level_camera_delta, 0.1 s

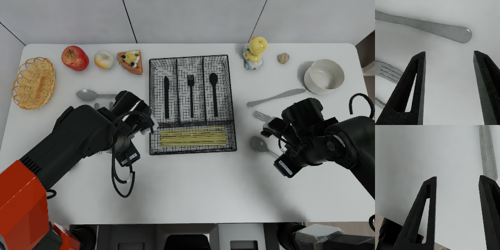R 265 601 78, 0 100 0, 77 0 64, 26. L -158 602 114, -3 99 10, 56 10 -82, 30. Camera 699, 1 96 27, 100 -1 0

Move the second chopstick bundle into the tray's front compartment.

R500500500 L455498470492476496499
